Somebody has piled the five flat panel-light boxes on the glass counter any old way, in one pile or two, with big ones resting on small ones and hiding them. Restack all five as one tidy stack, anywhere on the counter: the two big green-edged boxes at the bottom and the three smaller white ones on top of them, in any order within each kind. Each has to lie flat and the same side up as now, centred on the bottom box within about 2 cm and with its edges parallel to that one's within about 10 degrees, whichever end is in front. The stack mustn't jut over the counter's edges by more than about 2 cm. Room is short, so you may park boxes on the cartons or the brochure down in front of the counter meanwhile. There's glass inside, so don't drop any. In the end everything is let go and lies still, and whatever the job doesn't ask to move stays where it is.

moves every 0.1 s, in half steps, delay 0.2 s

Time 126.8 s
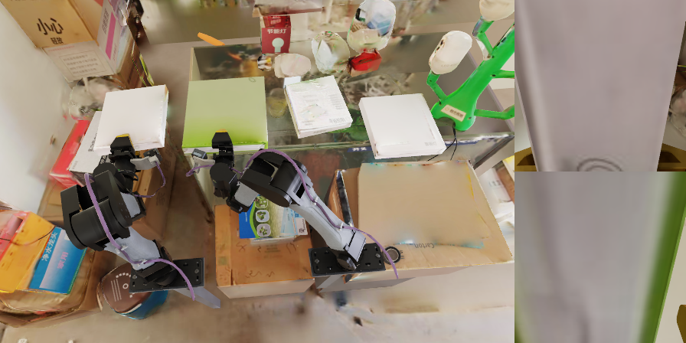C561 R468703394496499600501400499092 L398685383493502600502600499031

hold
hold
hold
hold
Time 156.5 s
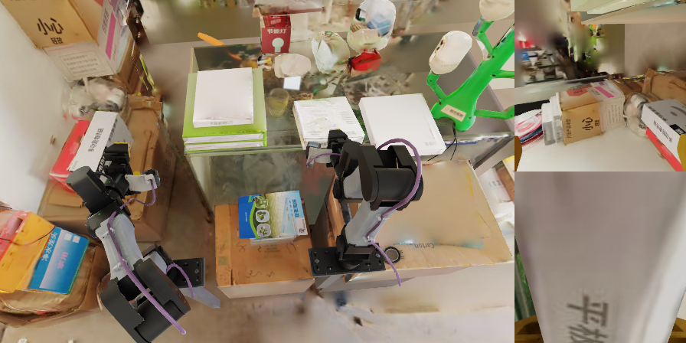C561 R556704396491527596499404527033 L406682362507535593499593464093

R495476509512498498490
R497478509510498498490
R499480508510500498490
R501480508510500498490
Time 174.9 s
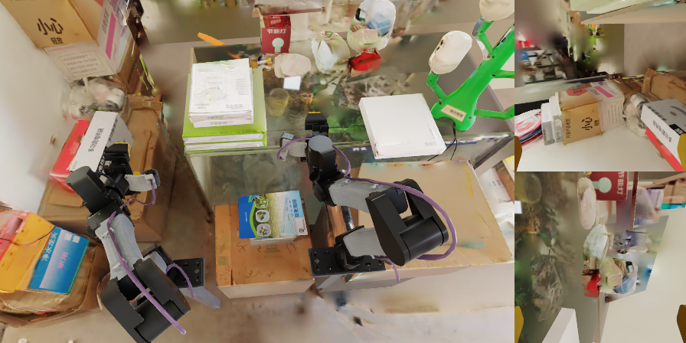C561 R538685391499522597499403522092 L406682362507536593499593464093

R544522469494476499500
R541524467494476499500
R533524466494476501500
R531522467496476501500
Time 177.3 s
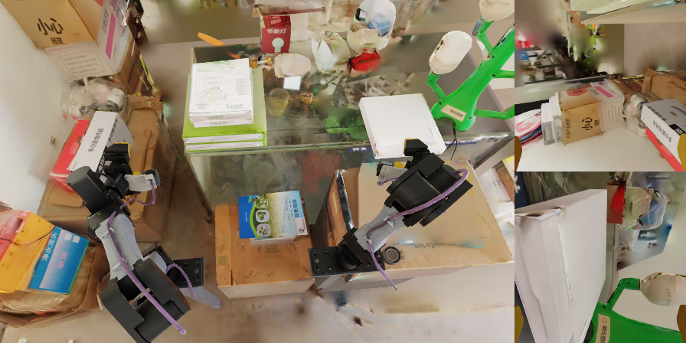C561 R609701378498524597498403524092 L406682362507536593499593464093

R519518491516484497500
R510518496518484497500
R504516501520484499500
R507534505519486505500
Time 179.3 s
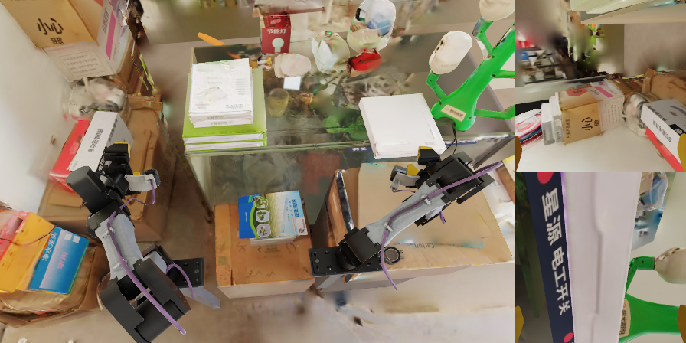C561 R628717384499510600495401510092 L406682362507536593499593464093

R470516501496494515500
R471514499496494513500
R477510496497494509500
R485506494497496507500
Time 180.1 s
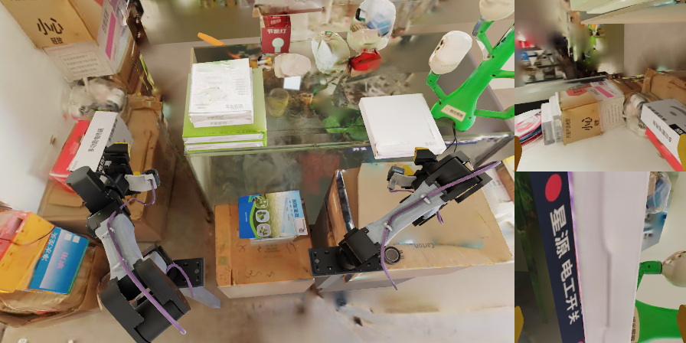C561 R625719384497511599500401511092 L406682362507536593499593464093

hold
hold
hold
R502496502
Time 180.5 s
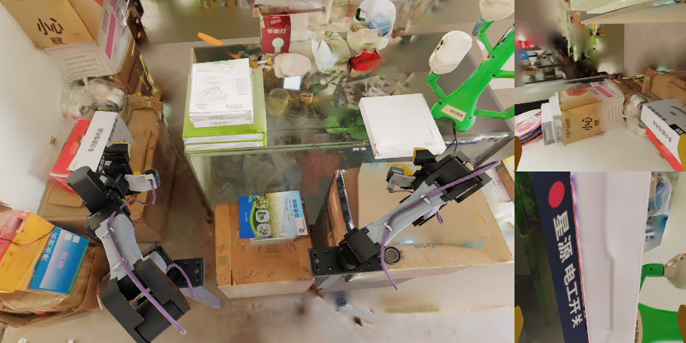C561 R624720384495512599502401512092 L406682362507536593499593464093

R502494502
R502494502
R502494502
R502494502
R505496515502502498500
R507498531500506498500
R507500545
R513500553500506500500
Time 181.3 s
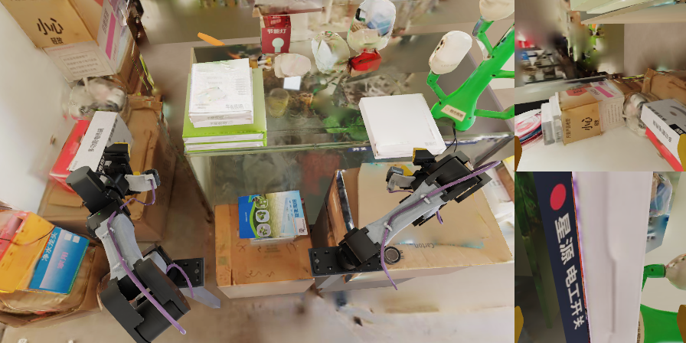C561 R623720384494512599502401512092 L406682362507536593499593464093

R516500552500508500500
R516506550500508502500
R514508534498508502500
R513508518498506502500
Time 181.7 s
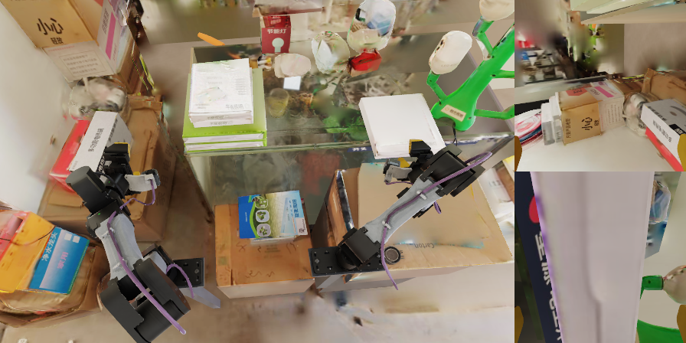C561 R622718392493511599500401511092 L406682362507536593499593464093

R515512506497508505494
R517508503497508505494
R517502503498508502494
R517496503500508502500
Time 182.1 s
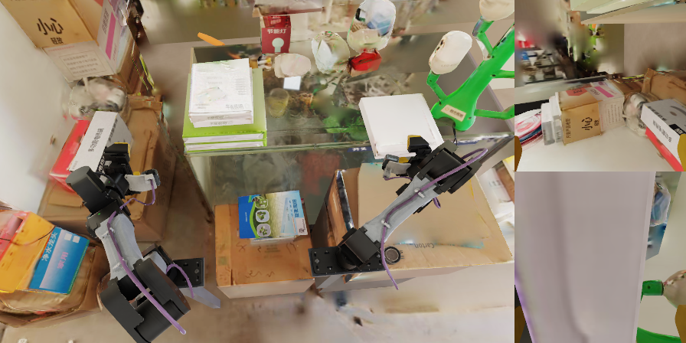C561 R621718395492511599500401511089 L406682362507536593499593464093

R516488501502508500460
R518484501504506499460
R516480501506506499460
R516476499508506497460
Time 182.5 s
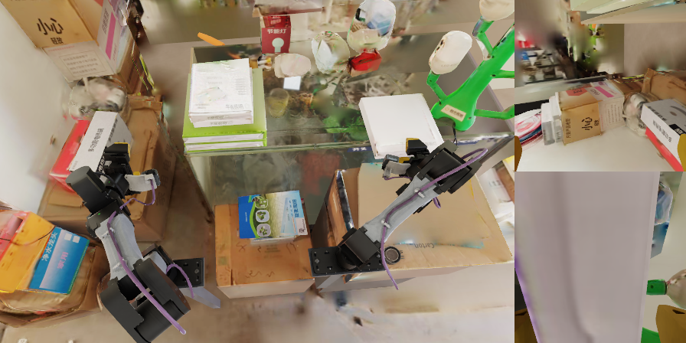C561 R621718395492512599502401512056 L406682362507536593499593464093

R516474499508506497462
R516476497508506499463
R514464498504506501463
R514452498505506503490
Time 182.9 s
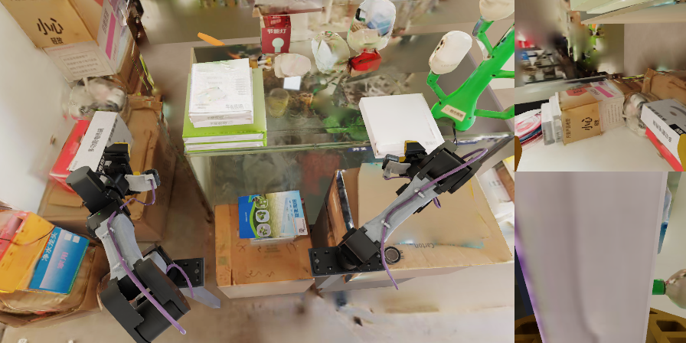C561 R621718395492511599502401511038 L406682362507536593499593464093

R514432498504506501490
R516422497506506499490
R516436497506506499490
R518452499508506499490
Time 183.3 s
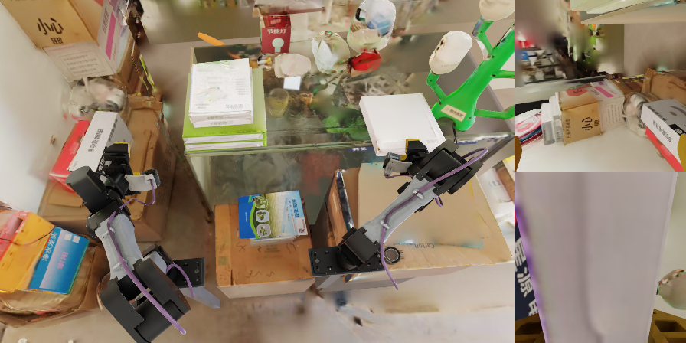C561 R621714395492511599501401511036 L406682362507536593499593464093

R518462499508506497490
R518462499510506496490
R518462499510506496490
R518462499510506496490
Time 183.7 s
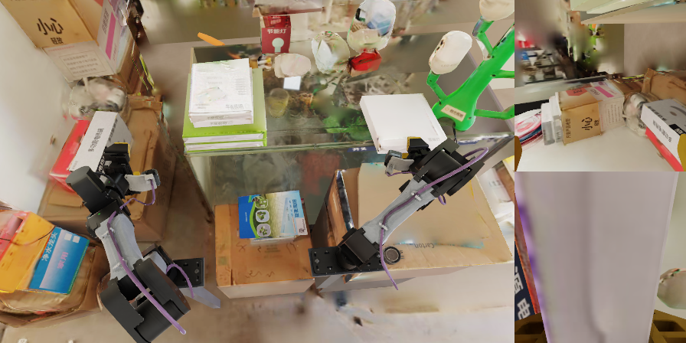C561 R621711395492512599503401512035 L406682362507536593499593464093

R518464499509506494490
R516468499509506492490
R514472502508504489490
R511474502508502487490
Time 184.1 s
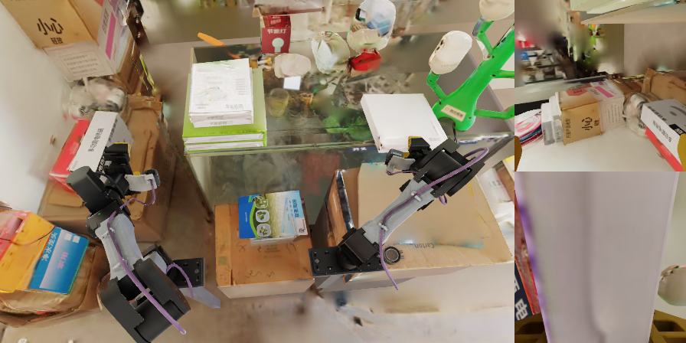C561 R621710394493511599506401512035 L406682362507536593499593464093

R507476505508502487490
R505476505508500487490
R503478506506500487490
R501478504506498487490
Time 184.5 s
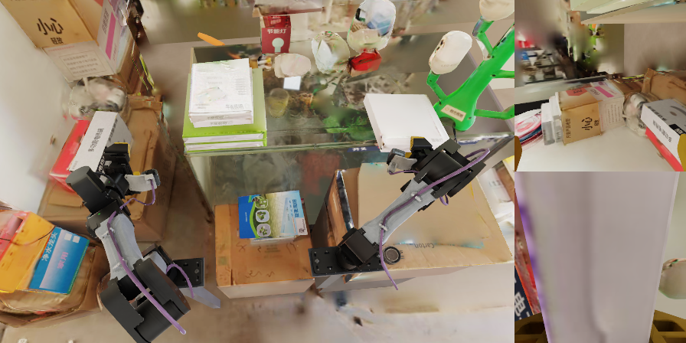C561 R623710394495511599508401511035 L406682362507536593499593464093

R499478504506496487490
R497482505506496489490
R497486505504496489490
R496490503505496491490
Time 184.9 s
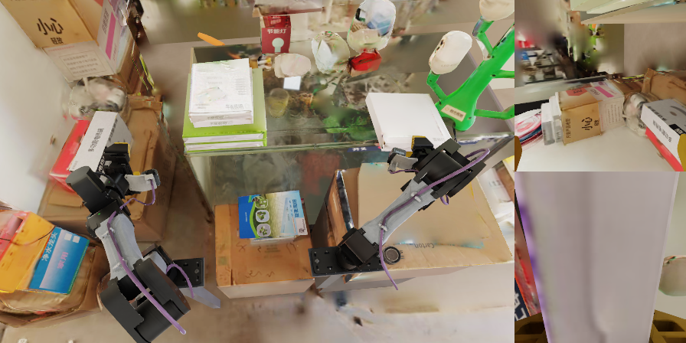C561 R624709394496510599506401511035 L406682362507536593499593464093

R496492503503496493490
R496494503503496495490
R496496503
R496498503
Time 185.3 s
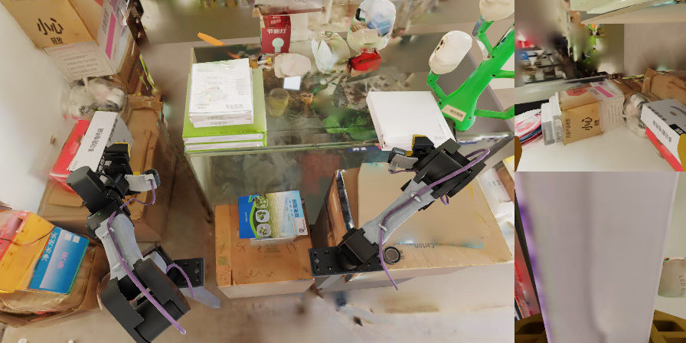C561 R624708394496509600503400509035 L406682362507536593499593464093

hold
hold
hold
hold
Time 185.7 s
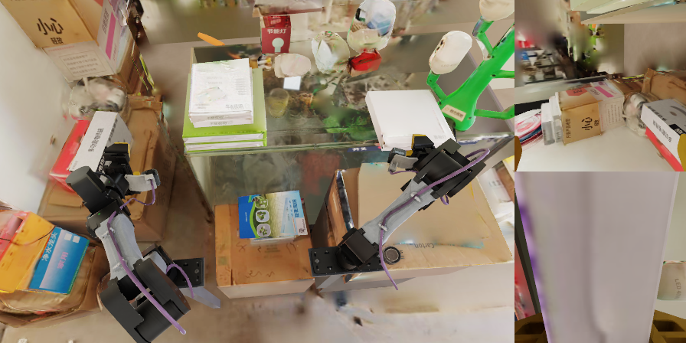C561 R623707394495508600502400508035 L406682362507536593499593464093

R504502501
R504502501
hold
R500504500
R500506500
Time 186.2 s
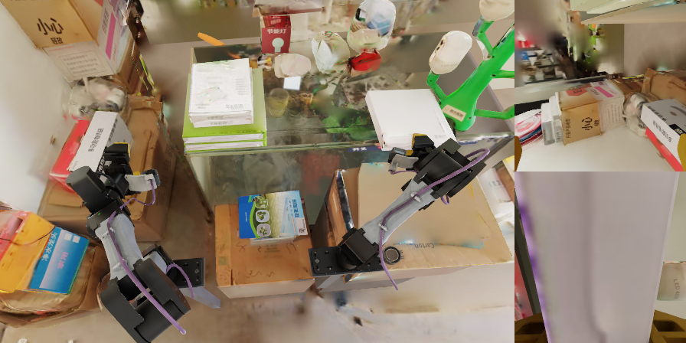C561 R623706394495508600501400508035 L406682362507536593499593464093

R500506500
R482498499
R463492498496502503490
R439482496494502503490
R414470496494502503490
R410466496
R417466497496504503490
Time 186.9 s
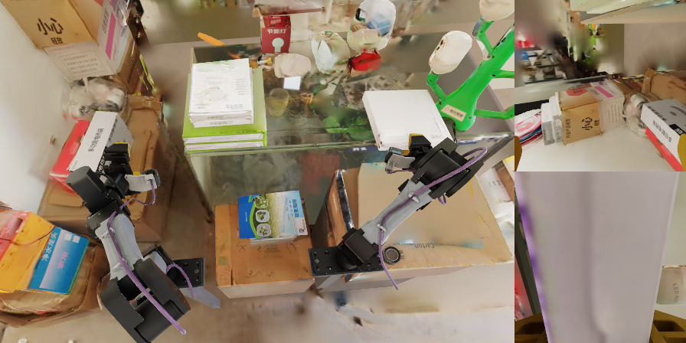C561 R618705394495509599502400509035 L406682362507536593499593464093

R427470498495510505490
R435470496495514507490
R435470498495516509490
R435472498497516509490
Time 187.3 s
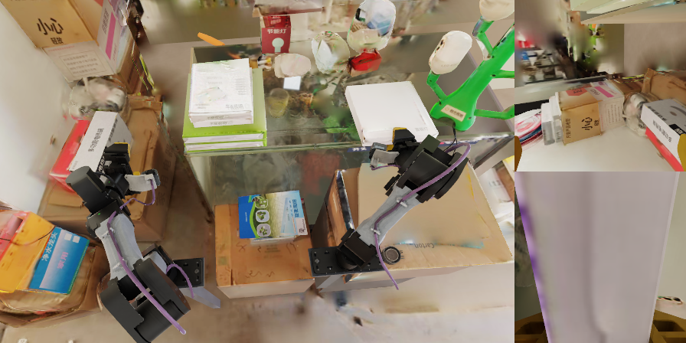C561 R603697395491508599499400508035 L406682362507536593499593464093

R437478498497518509490
R437480498498518511490
R439480498500520510490
R441478497499520508490
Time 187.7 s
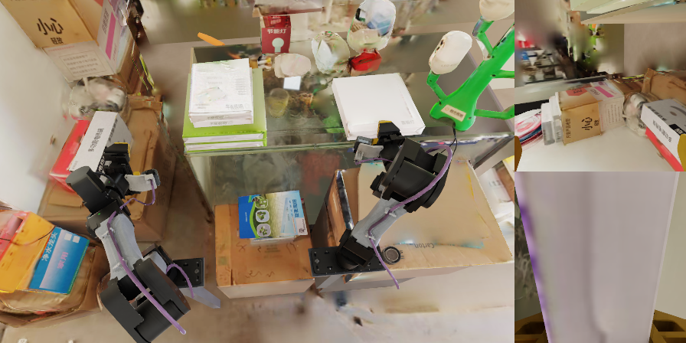C561 R589690396491506599498400506035 L406682362507536593499593464093

R443476497501520506490
R445476497503522506490
R447476498503522506490
R447476498503522504490
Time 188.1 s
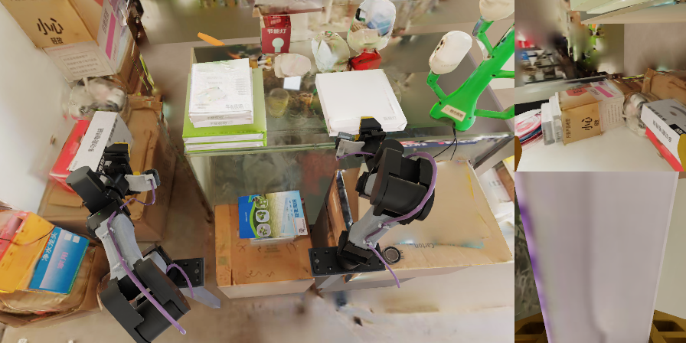C561 R574686397490506599499400506035 L406682362507536593499593464093

R449474498503522504490
R451472496505524503490
R453468497505522503490
R453462499504522501490
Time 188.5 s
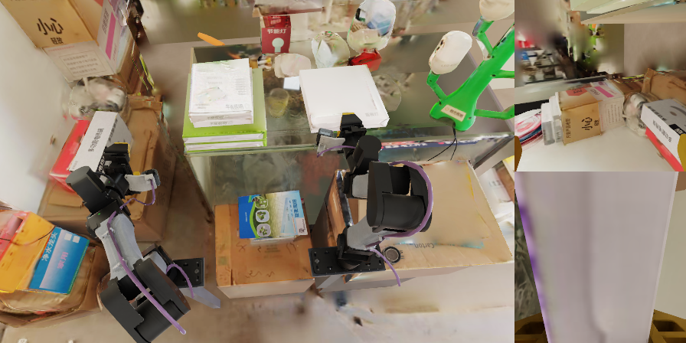C561 R560682398490506599499400506035 L406682362507536593499593464093

R456452503504522501490
R481452507509522503490
R480434513513522504490
R474422514517522503490
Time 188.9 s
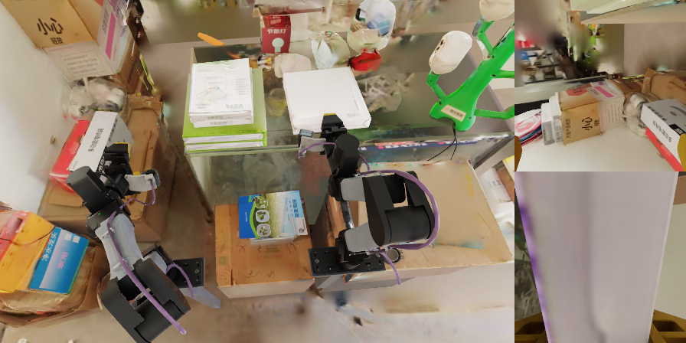C561 R546682396490510599497401510035 L406682362507536593499593464093

R460410515519522505490
R465412512521518507490
R461418512522516509490
R461428512520518509490
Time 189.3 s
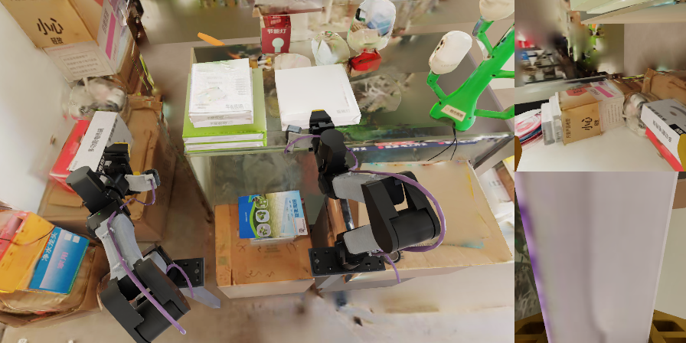C561 R537678398492510599495401510035 L406682362507536593499593464093

R449434512520520509490
R459446513515518508490
R456462515513516506490
R454474516511518506490
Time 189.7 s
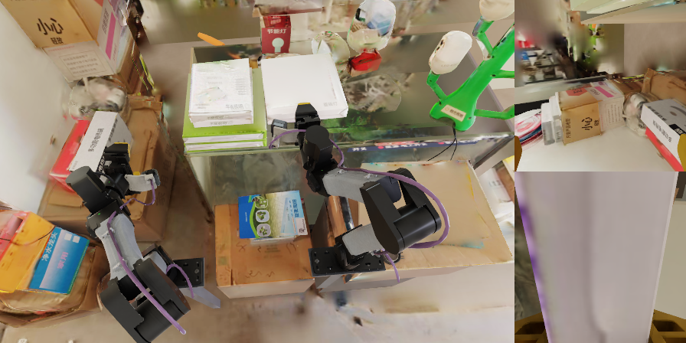C561 R526670398491504600496400504035 L406682362507536593499593464093

R440478518509518507490
R454472516511516508490
R452466514513514508490
R450466514513516508490
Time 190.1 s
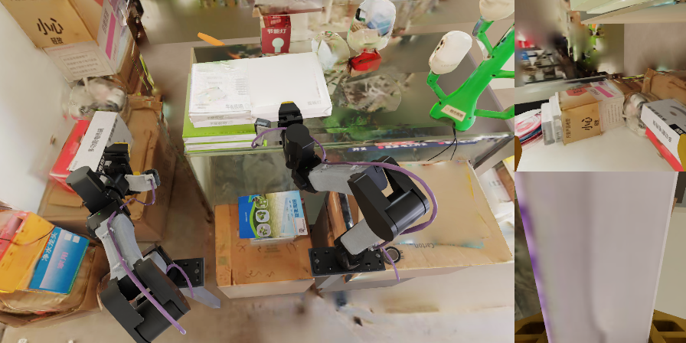C561 R517671399492505600495400505035 L406682362507536593499593464093

R438472516511518508490
R449476512511514508490
R447478511509514507490
R447480513509516507490
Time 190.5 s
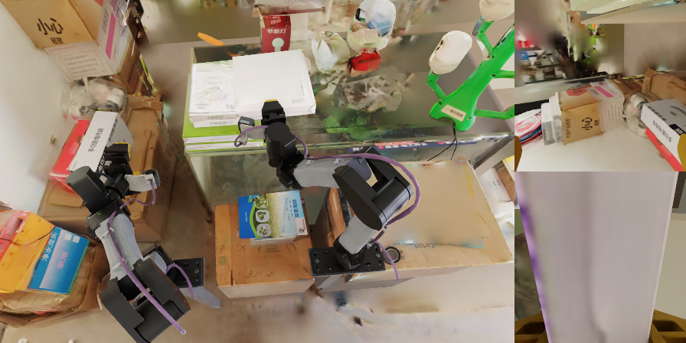C561 R503670400490504599495400503035 L406682362507536593499593464093

R436482516509518507490
R449488512507514505490
R447494509507512505490
R445496509505514503490
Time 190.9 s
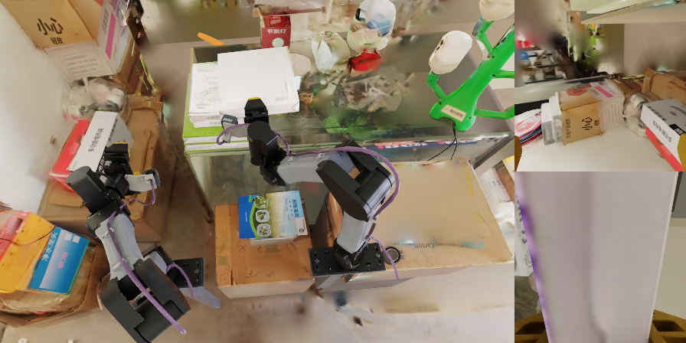C561 R494668401491502600496400502035 L406682362507536593499593464093

R435498512505516503490
R447498509505514503490
R454508505502510502490
R466516505502512500490
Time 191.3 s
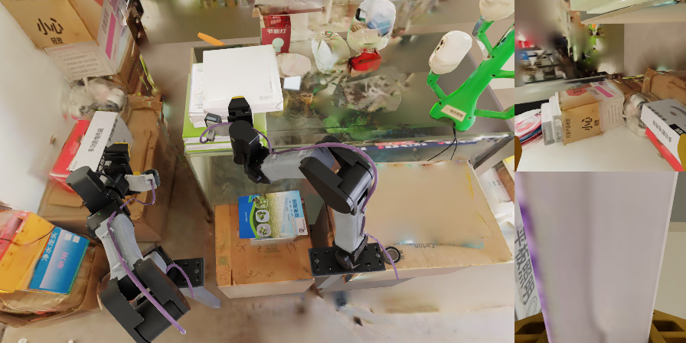C561 R481667402490500600498400499035 L406682362507536593499593464093

R469520509500512500490
R481518507500512500490
R482514503500510500490
R482510503502510500490
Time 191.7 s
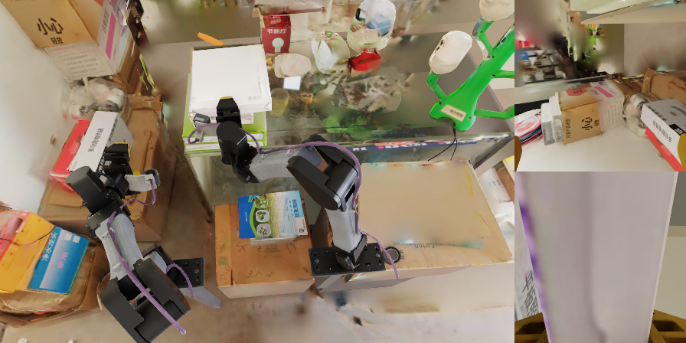C561 R473669403490499599498400499035 L406682362507536593499593464093

R481512505502510500490
R481514505500508500490
R484516503500508500490
R484514503500508500490
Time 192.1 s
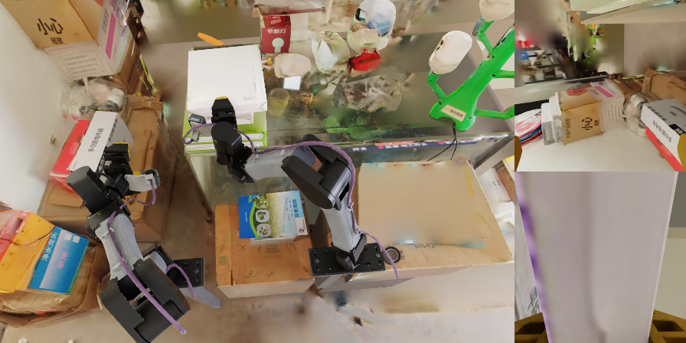C561 R470669403490499599498400498035 L406682362507536593499593464093

R484514503500508502490
R486514502500508500490
R492514501500510500490
R496512503500510500490
